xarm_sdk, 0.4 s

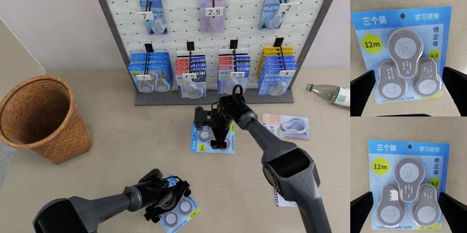R 422 -22 33, 1 19 -98, 100 -1 0, 99. L 165 122 32, 5 -4 -100, 67 -74 6, 99. Camera 4 -2 927, 48 13 -87, 8 -99 -11
right.set_servo_cartesian([422.2, -21.7, 32.8, 179.8, -11.1, 89.3])
right.set_gripper_position(846)
left.set_servo_cartesian([164.8, 122.0, 31.8, 176.5, -0.6, 41.9])
left.set_gripper_position(846)

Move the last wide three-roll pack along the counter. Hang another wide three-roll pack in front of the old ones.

right.set_servo_cartesian([422.9, -21.1, 17.4, 180.7, -10.8, 89.0])
right.set_gripper_position(850)
left.set_servo_cartesian([163.9, 123.3, 16.2, 180.2, -0.5, 42.4])
left.set_gripper_position(850)
